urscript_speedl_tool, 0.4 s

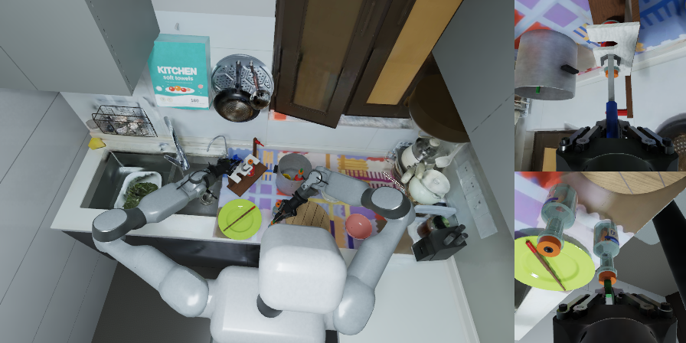R 106 1208 472, -61 71 -36, 51 0 -86, 11. L -64 1091 738, 63 38 68, -73 0 68, 17. Camera 1349, 2 85 52, 100 -2 0

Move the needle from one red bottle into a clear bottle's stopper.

speedl(in_tool([0.001, 0.002, 0.000, -0.01, 0.01, 0.00]), a=5) # right
rq_move(185) # right
speedl(in_tool([0.000, 0.000, 0.000, 0.00, 0.00, 0.00]), a=5) # left
rq_move(247) # left
